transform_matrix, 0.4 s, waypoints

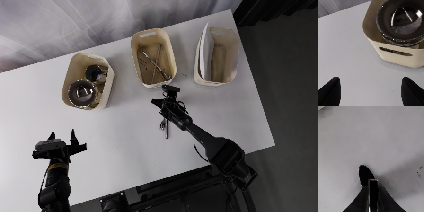R 399 -90 15, 18 -8 -98, -53 -85 -3, 9. L 382 332 251, 74 7 -67, -15 -95 -27, 60. Camera 338 -24 918, 7 -2 -100, -28 -96 0
right matrix: 0.830 -0.528 0.179 0.399 -0.523 -0.849 -0.076 -0.090 0.193 -0.030 -0.981 0.015; gripper: 0.009
left matrix: 0.651 -0.154 0.743 0.382 -0.303 -0.950 0.069 0.332 0.696 -0.270 -0.666 0.251; gripper: 0.060

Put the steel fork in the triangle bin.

right matrix: 0.835 -0.394 0.384 0.401 -0.416 -0.909 -0.028 -0.088 0.360 -0.136 -0.923 0.145; gripper: 0.000
left matrix: 0.650 -0.155 0.744 0.382 -0.304 -0.950 0.068 0.331 0.696 -0.271 -0.665 0.251
